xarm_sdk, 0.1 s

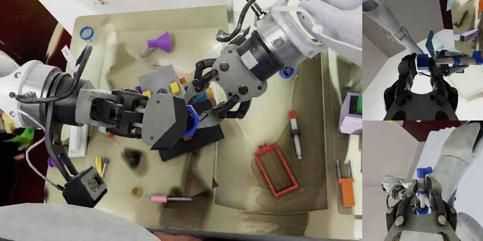R 291 -76 330, -48 77 -42, -67 -63 -40, 20. L 249 -86 422, -8 -97 -24, 39 19 -90, 27. Camera 105 -205 847, 31 25 -92, 11 -97 -23
right.set_servo_cartesian([290.7, -75.8, 330.1, -136.4, 54.9, -8.6])
right.set_gripper_position(142)
left.set_servo_cartesian([248.8, -86.0, 422.2, -104.7, 21.4, 169.5])
left.set_gripper_position(190)

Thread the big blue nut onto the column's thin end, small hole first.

right.set_servo_cartesian([287.8, -74.1, 332.9, -134.8, 55.6, -6.7])
right.set_gripper_position(0)
left.set_servo_cartesian([247.9, -79.3, 399.9, -107.1, 19.3, 169.1])
left.set_gripper_position(0)
